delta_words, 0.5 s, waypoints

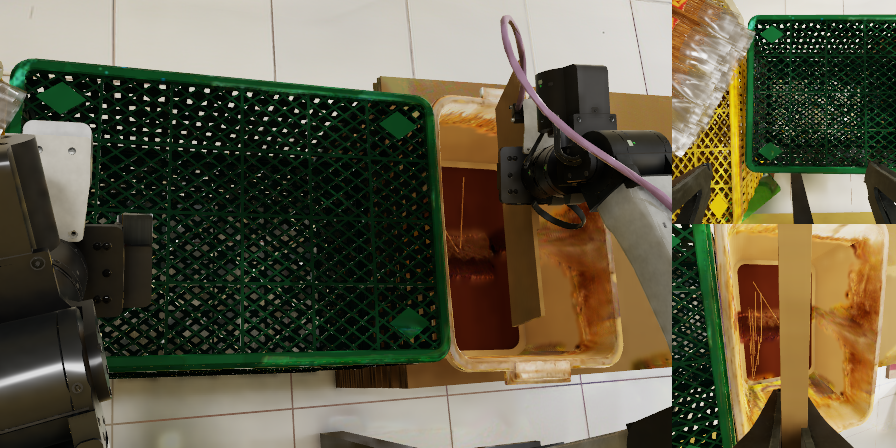R 461 696 254, 30 92 25, 95 -32 1, 6. L -67 541 112, -3 88 47, 100 0 6, 90. Camera 862, 28 93 24, 96 -29 0

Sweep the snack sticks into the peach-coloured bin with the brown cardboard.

R right 8 up 6 near 10 tipnear 3 ccw 1 tipright 2 close 6 L right 0
